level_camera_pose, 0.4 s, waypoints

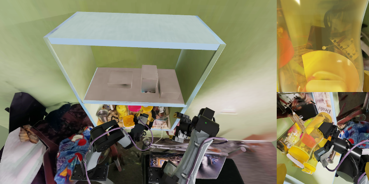R 209 606 293, -36 79 49, -26 41 -87, 93. L 71 768 448, 37 10 93, 93 2 -37, 87. Camera 886, 2 74 67, 100 -3 0
R552652323464579549474541413093 L518692362537510593593502463087

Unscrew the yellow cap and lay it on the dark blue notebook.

L518689339545509589588514454063
